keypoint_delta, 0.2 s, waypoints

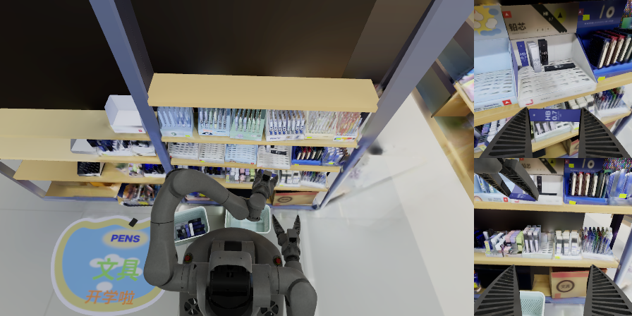R 268 1244 440, 4 37 93, 100 -4 -3, 117. L 180 1144 638, 28 55 79, 93 3 -35, 84. Camera 1783, 1 84 54, 100 -1 0

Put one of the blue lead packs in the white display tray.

L535474518479493512524495494
